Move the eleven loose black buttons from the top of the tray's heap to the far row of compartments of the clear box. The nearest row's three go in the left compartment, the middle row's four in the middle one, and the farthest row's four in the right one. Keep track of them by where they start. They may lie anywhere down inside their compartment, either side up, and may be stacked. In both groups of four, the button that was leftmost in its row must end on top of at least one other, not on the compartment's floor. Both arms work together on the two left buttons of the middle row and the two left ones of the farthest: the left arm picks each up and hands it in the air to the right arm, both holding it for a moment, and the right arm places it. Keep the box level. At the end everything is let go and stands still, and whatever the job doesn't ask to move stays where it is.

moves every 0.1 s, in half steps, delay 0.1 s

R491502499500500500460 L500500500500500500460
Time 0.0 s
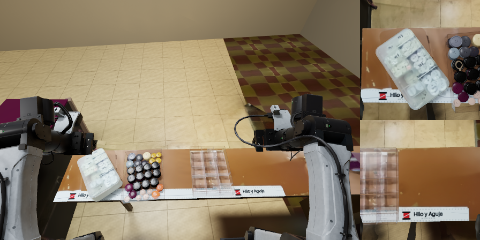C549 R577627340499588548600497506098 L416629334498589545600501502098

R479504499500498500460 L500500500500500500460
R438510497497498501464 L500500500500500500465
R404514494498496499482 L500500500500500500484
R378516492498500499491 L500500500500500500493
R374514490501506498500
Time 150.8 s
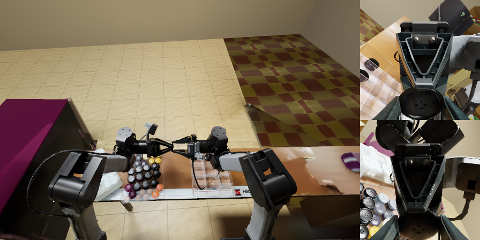C549 R493656349400500498498428570035 L495657352600501502502429430035

hold
hold
L500502500500500500521
L500500500500500500521
L500500500500500500511
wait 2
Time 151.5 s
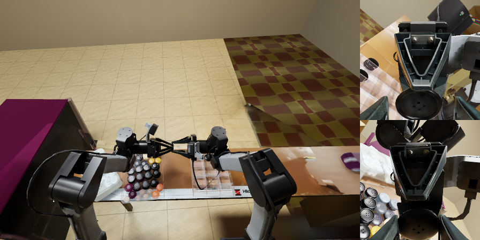C549 R493656349400500498498429571035 L495657352600501501501429430055

hold
L497500501
hold
L477500500
R503498499 L458500500
R523500500 L447504498499500509500
R545502500499502497500 L438506497499498521500
R562514503490510478500 L430486494522502544500
R568520508486516458500 L421456505561510562500
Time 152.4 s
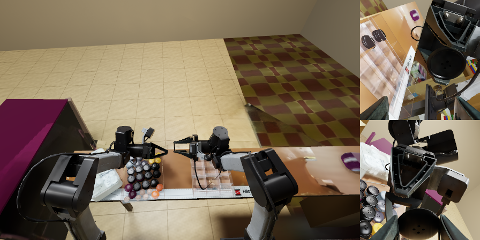C549 R497658349400504499497435576035 L488664350599511499509411455055

R568506516507520443500 L405464511570518584500
R563496542530520434500 L386486509563520606500
R566510553528520421500 L377506512561526614500
R570530558518522412500 L380530519549526614500
R575538557506524407500 L406542514527518588500
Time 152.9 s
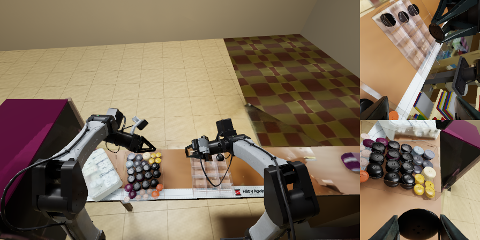C549 R509664348412547505484461590035 L473656349583556498544433441055

R578546556496528405500 L427538511512508564500
R583558552485532403500 L454530506504504538500
R582566547479534402500 L472522504501502522500
R584566543476536402500 L484514499498500511500
R587562543478538404500 L490510501499500506500
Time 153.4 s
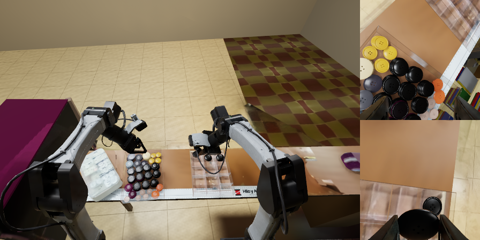C549 R523672354455589506480483596035 L463660351560580500559456432055

R579558540483532421500 L494506499
R569554536490528437500 L495506497
R552544526497518460500 L496504500
R536536518500512477500 L497504501
R522524509500506488500
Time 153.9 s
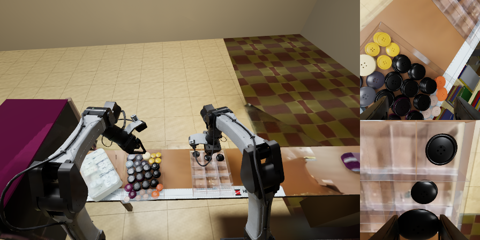C549 R534682360496600500491500600035 L462661350559581500559457432055

R517524503498504492500
R512522496494502494500
R510522495493502493500
R509522494493502496500
R509522494493502496500
R509520494493502496500
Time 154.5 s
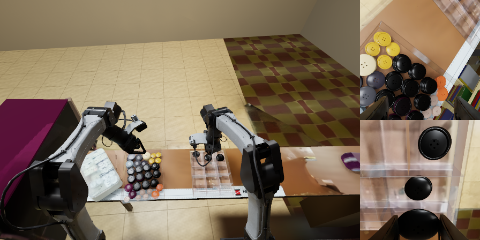C549 R535682361498600502492498600035 L462662350558581499559457432055

R508518495493502496500
R508514495495502497500
R504506498
hold
hold
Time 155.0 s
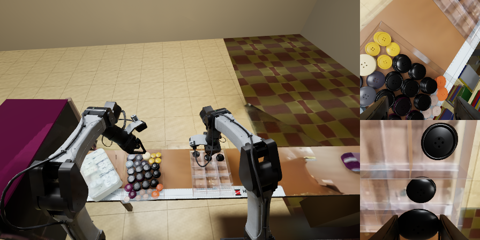C549 R536685361499600499493501600035 L462662350558581500559457432055

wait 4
R497508501
R497518501
R497530501
R497536501
R497528501
R498524499
R496520502
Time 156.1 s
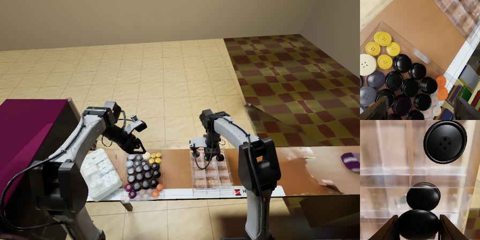C549 R536690360500600498493502600035 L462662350558581500559457432055

R497522501
R497520501
R497516501
R496516502
R496518502
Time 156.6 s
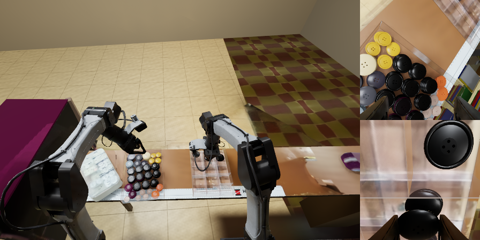C549 R536693360500600498493502600035 L462662350558581500559457432055

R497514501
R497508501
R496504502
R495502504
R496502502
R496502502
R496502502
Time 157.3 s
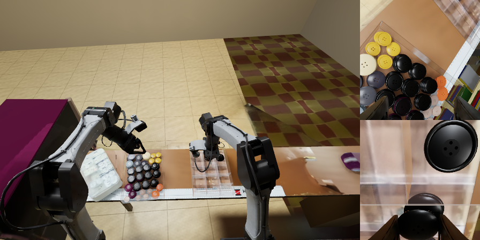C549 R536695360500600498493502600035 L462662350558581500559457432055

hold
hold
hold
hold
R498500499500500500514
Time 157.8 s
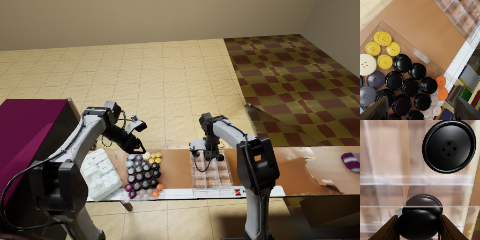C549 R536695360500600499493501600035 L462662350558581500559457432055

R500500500500500500514
R500500500500500500508
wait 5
R500476500506500501500
R500452500511500502500
R500418500517500506500
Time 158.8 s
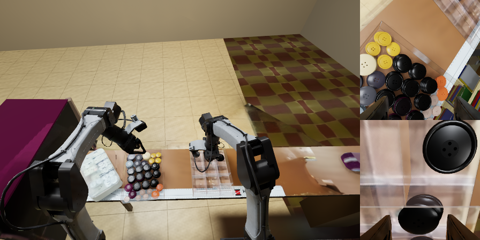C549 R536695360500600498493502600048 L462662350558581500559457432055

R501380503525500509500
R510364504524500508500
R517368506519500507500
R524372518516500505500
R533368523516498505500
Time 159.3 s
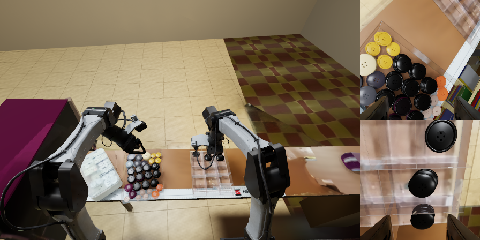C549 R538679359498600504494496600048 L462662350558581500559457432055

R526386523517498503500
R516412520516496505500
R508442510512496503500
R506456509512496503500
R506462506510498504500
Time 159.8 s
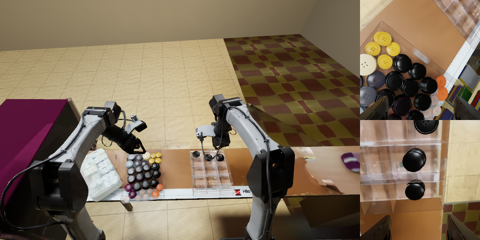C549 R541667361498600506494493600048 L462662350558581500559457432055

R504462505510498504500
R504462505510498504500
R503464507510498504500
R504468505510498504500
R502474501508498503500
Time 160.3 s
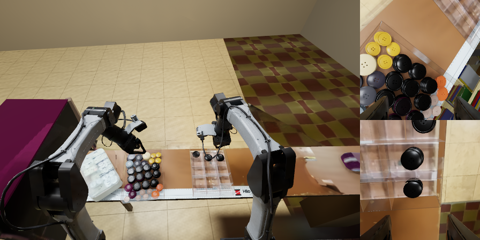C549 R542665362497600508494492599048 L462662350558581500559457432055

R500484500
R497494501
hold
hold
hold
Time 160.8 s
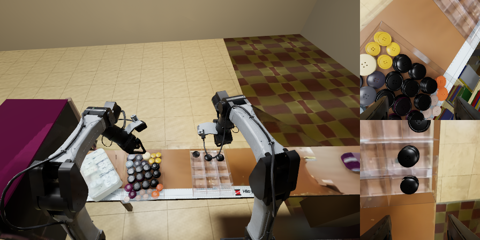C549 R542662362496599511493488599048 L462662350558581500559457432055

hold
hold
hold
hold
hold
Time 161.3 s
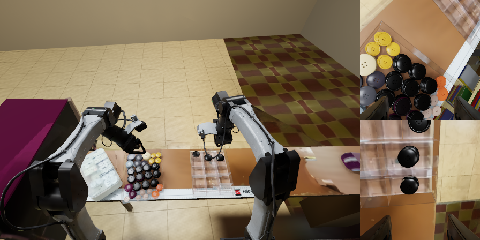C549 R542662362496599511493489599048 L462662350558581500559457432055

hold
hold
hold
hold
hold
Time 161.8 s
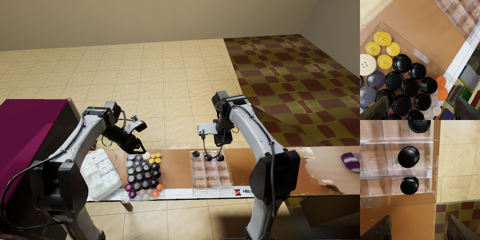C549 R542662362496599511493489599048 L462662350558581500559457432055

done
